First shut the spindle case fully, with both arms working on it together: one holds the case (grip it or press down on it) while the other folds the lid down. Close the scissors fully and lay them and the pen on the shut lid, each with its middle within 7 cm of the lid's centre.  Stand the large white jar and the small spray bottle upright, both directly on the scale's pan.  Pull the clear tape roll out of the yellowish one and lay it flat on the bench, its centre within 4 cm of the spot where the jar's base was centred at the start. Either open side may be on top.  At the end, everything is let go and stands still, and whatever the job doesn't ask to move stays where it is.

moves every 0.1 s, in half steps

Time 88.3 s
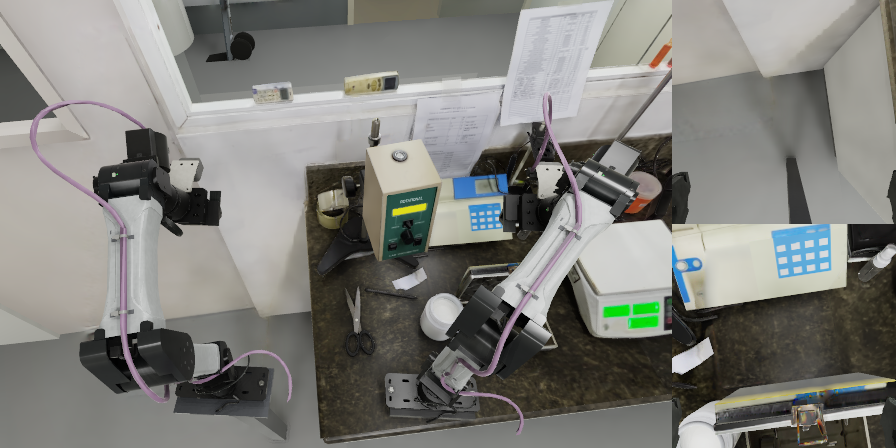C555 R590656361503588548600498496090 L426661363499590544600500503090

R508514494502514517500 L526508489500512504500
R516530488502526535500 L550516480501524511500
R532546475506544557488 L593524463504544513500
R543556470510556573488 L617522453510558515500
R553570454515564584469 L637524447514570515500
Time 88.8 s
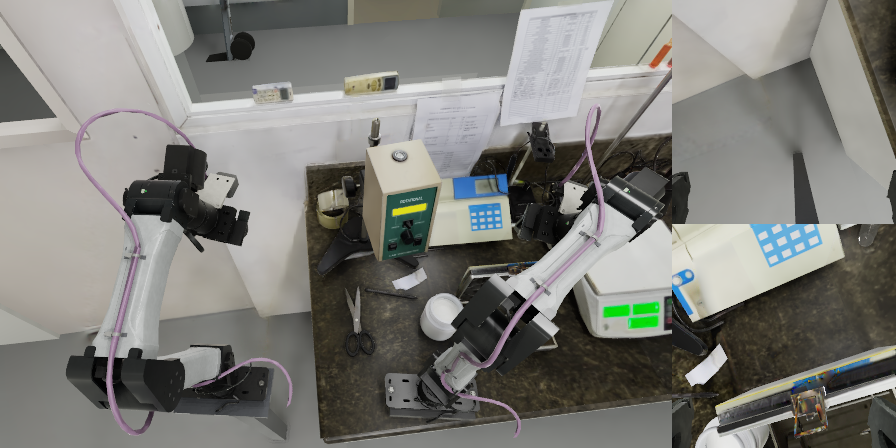C555 R599663356494587549593522471073 L443666357506590544597505476090

R555576444520566589475 L644528448518574513500
R547590428525556581462 L647532449518576513495
R539598420529548572474 L649534453521576510495
R522602415536540563465 L652532451525576510494
R516602411540536554478 L656530449529576508500
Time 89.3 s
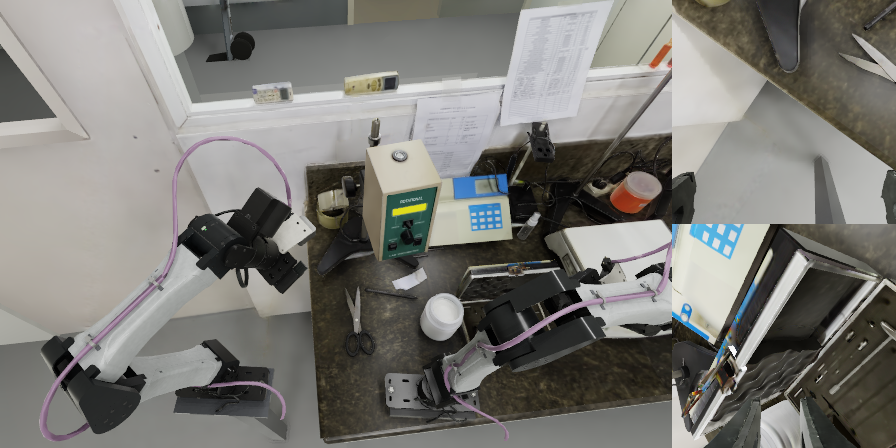C555 R612686335478574564552564443011 L474675342526587541566515426084

R510602412544534547483 L661518447533572504500
R508600413544536543495 L665512449536566500500
R507586425540534536500 L666516448536558496495
R507574434537532529500 L666520447533550495495
R505550453529524519500 L669518454529540490495
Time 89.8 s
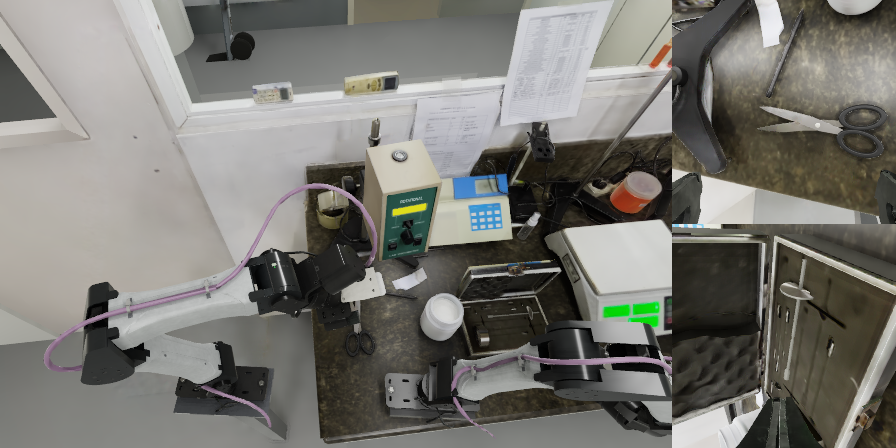C555 R616707316478555581517584448000 L504681328542582538527529408079

R498536465526520516500 L674514460525534488500
R495512485519512511500 L677504492521522483500
R491496500515506508500 L682494516519514479500
R491486509512504505500 L681490546517508480500
R491486509511504508500 L675494560518506482500
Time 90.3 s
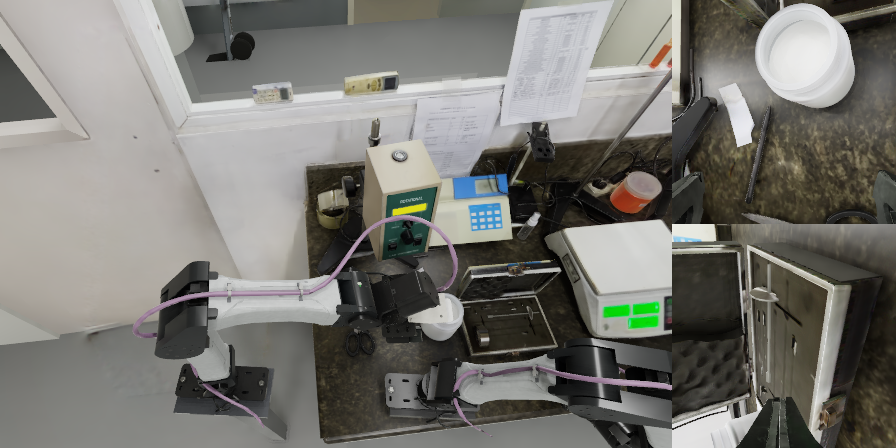C555 R617713311483549586511587453000 L540690325550578537511537408076

R489486510511504508500 L667490571521506483500
R489486510511502508500 L659486577525506483500
R489486510509502509500 L652482576526506485500
R490490507506502508500 L646484573526504485500
R493494504504502507500 L616490558521502488500
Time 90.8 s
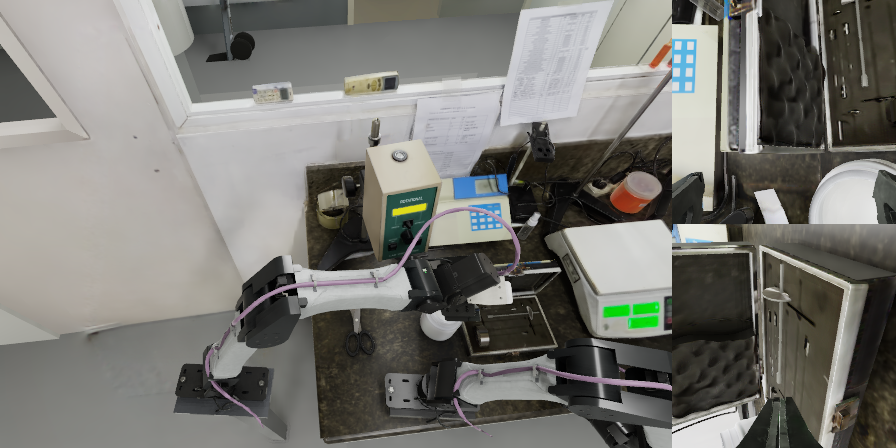C555 R616711312483545588509589456000 L571691338558569544511546412076

R494496501 L588496548515500490500
L546498530511498495500
L524492522507498496500
L509492513
L508490512
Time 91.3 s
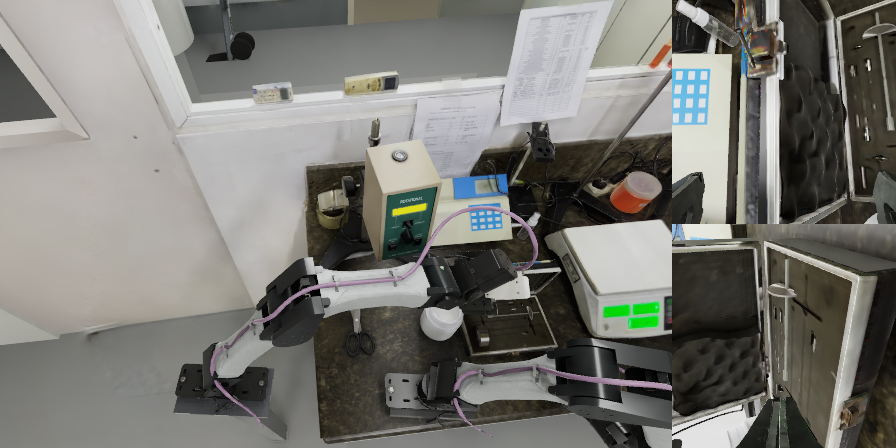C555 R616711312483544588507590457000 L579691341560566546512549414076

L506494513
L504498513
L504500512
L502502508
L502500504
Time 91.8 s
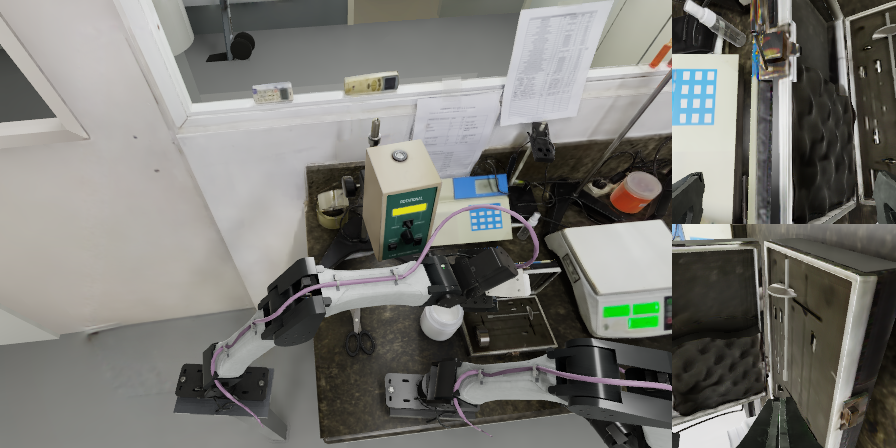C555 R616711312483544588507590457000 L579691343560565547513551415076

hold
L502496499
hold
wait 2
R504524516499502498500
R504548531501504497500
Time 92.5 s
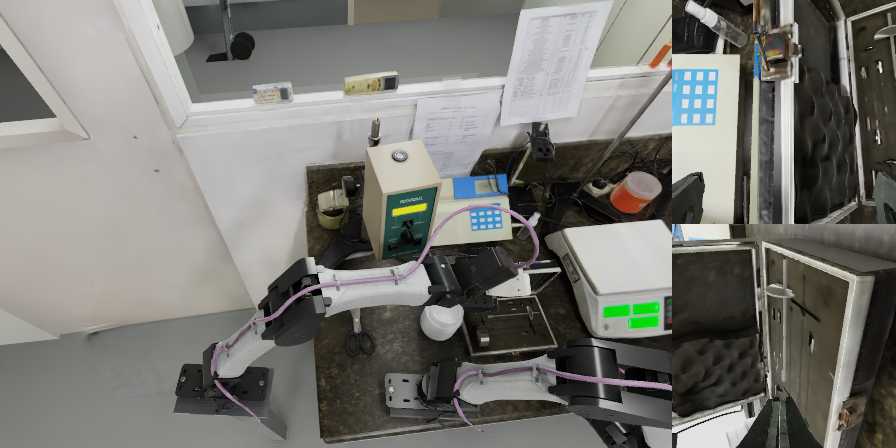C555 R615712312483544588506590456000 L580691343560565548513551415076

R504558534 L513514509501502497500
R504556531500502496500 L523528520501504497500
R512540516499504494500 L528536524
R515530508498504492500 L528536524
R513522503499502494500 L524526517
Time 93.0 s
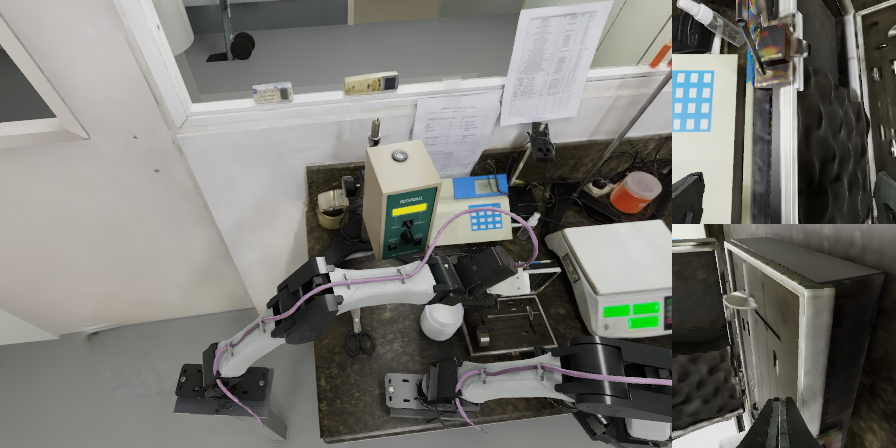C555 R614721316483545588506589455000 L583697347559564548513552415076

R505520502497500495500 L525516510
R504516503 L517506503498504496482
R502512504 L511504499497504499482
R502508504 L506502499497502499490
R502506504 L504500498
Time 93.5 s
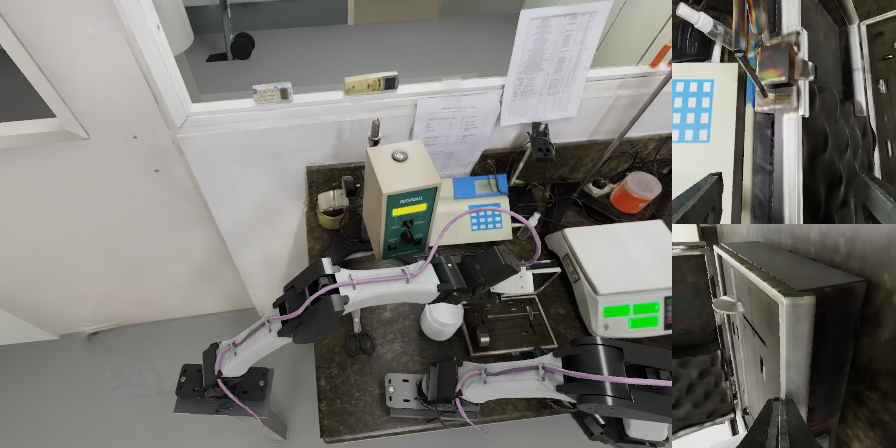C555 R615722316484546587507589455000 L586697348561563548513552416059

R502506504 L501504497
R502506504 L499508498
R501504502 L499508498
R501504502 L499506498
L497506499
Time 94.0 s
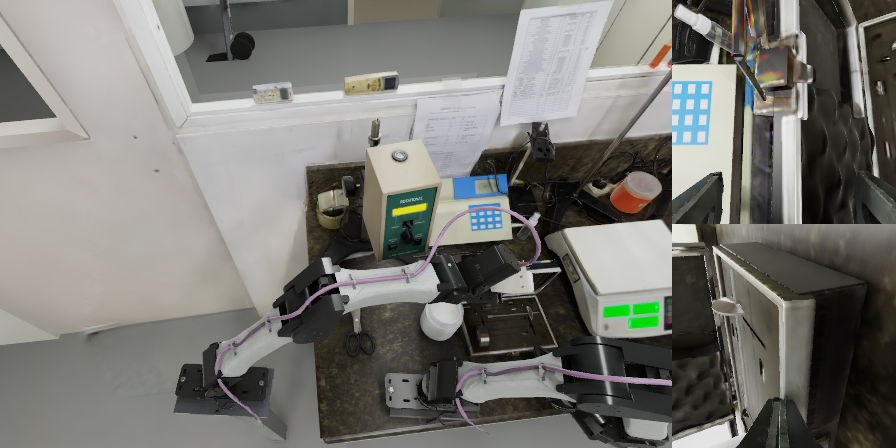C555 R615723316484546587507589455000 L586698348561563547512551415059

L497504499
L498504501
hold
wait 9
L500498491498500501493
L498496483495498503493
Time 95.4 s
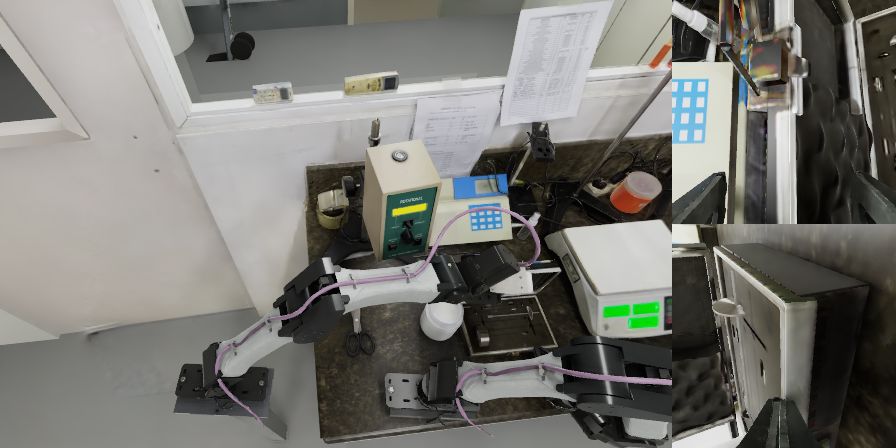C555 R615723317484546588507589455000 L586698348561564547512551415056

L498494470491498504491
L499490458487496504494
L502496441482496504492
L502502428479496506494
L505512420476496505495
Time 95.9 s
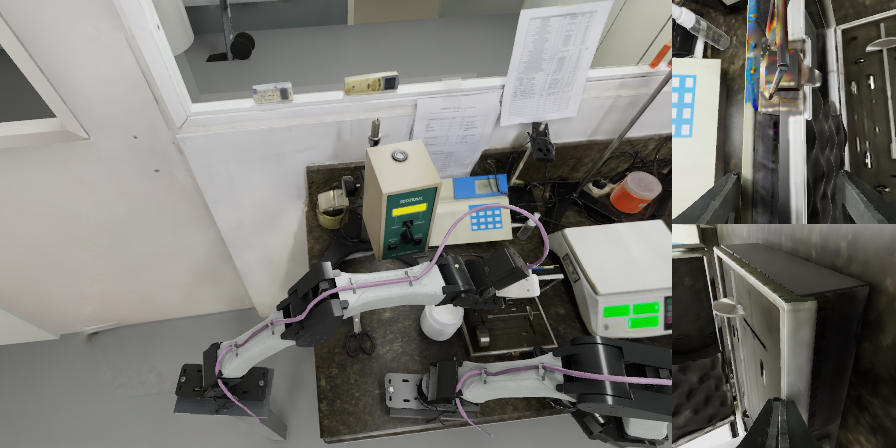C555 R615723317484545588507589455000 L586696343558568544513546412043

L505522417476496505500
L504536422474498506500
L503546429473498509500
L502550441475498508509
L502548450476496505509
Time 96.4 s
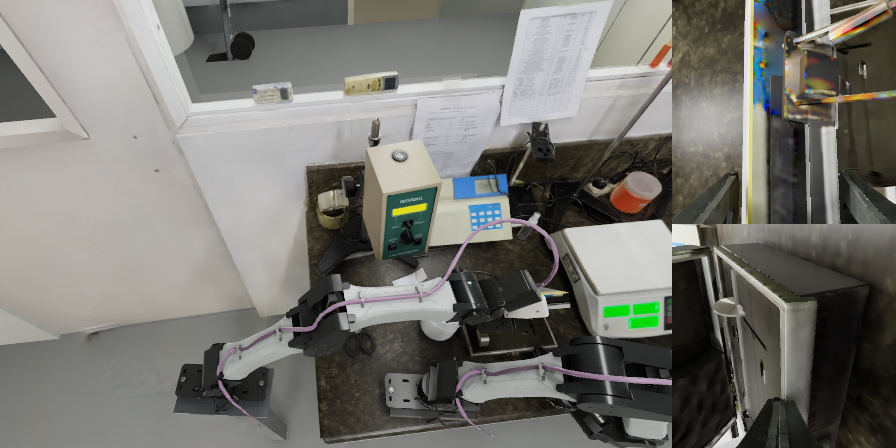C555 R615723317484545588507589455000 L588703330555576534512533406047

L499542458479496504514
L502536463481496503509
L501536470483496502514
L500536478486498503510
L499530485487498502513
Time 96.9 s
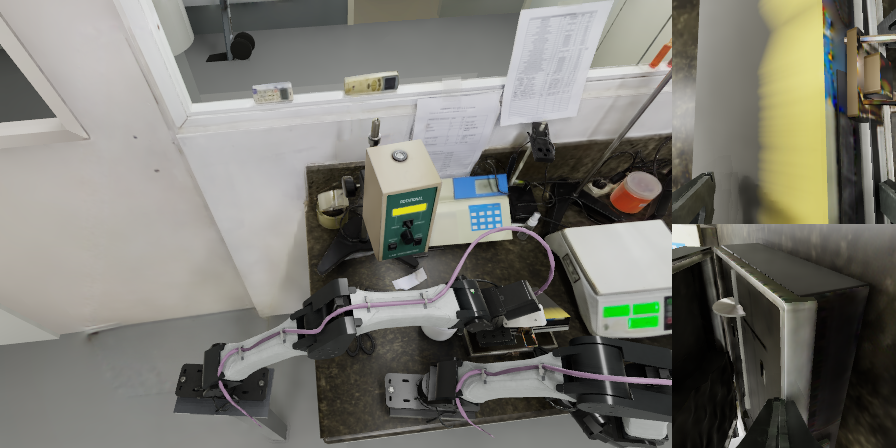C555 R615723317484545588507589455000 L588709325553580528513525404066

L498526487490498503508
R500490500501500502500 L500524491492498502509
R501476502504502503500 L498524492492498502505
R501474502 L499520494494498501507
R502472504 L498514496496498500505
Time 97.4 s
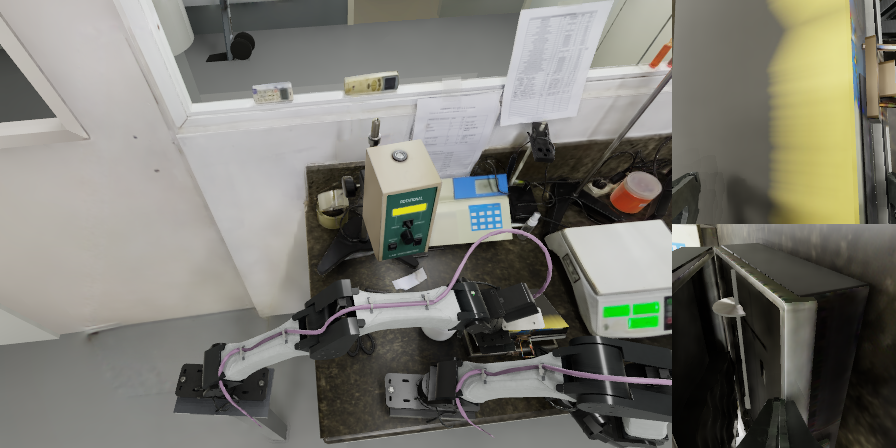C555 R615723317484545588507589455000 L588712323553582524512520403081

R500466491504500503500 L497514499496498502506
R500462478502498504500 L498516501
R504460462 L499514503496498502505
R505462453 L497512504
R501458453505500506500 L499504498
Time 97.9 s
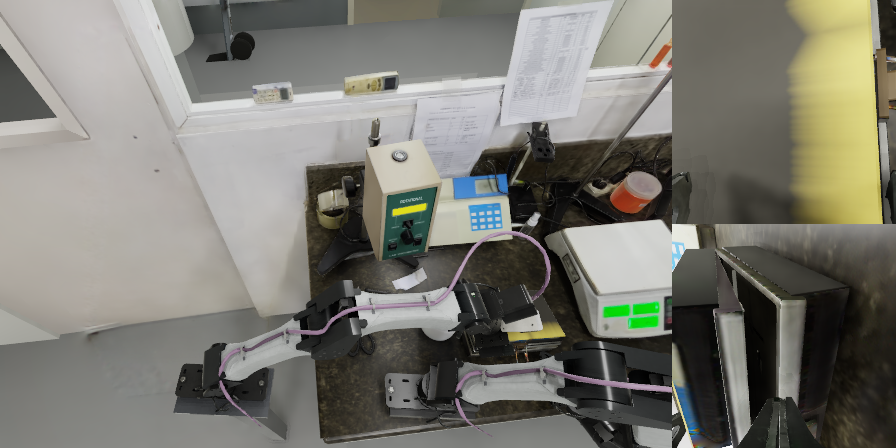C555 R617721312484547587510588454000 L588715323552583522511519402088

R494452461507500510500 L500498491
R496448469508500507500 L501498488
R499448471508504507500 L502498481
R497456481508504507500 L500496482
R495462489508504507500 L500494478
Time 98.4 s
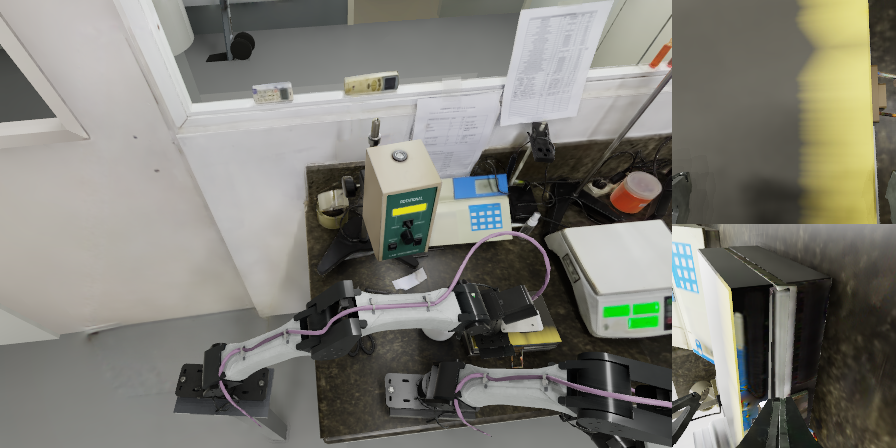C555 R618718306485547587510588454000 L588715323552583522512518402088

R494466496506502508500 L493478477
R495468498506502508500 L487462482
R496468497506502508500 L485452487
R496468497506502508500 L486442494
R496472497505504506500 L491440496503496496500
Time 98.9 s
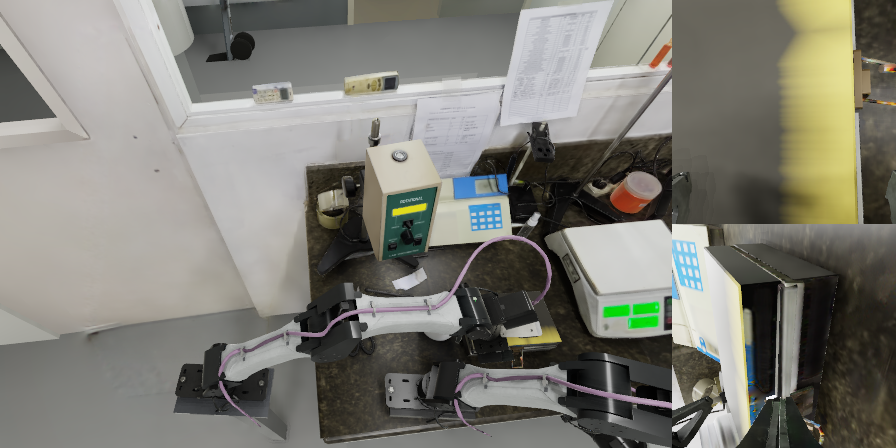C555 R618717305484546587509589454000 L586715320549585521512518402088

R494478501505504506500 L496436496503496492500
R495482503504502504500 L500440496503496492500
R497486504 L500442496503498492500
R501490502 L500442496503498492500
R503494501 L502444495502498490500
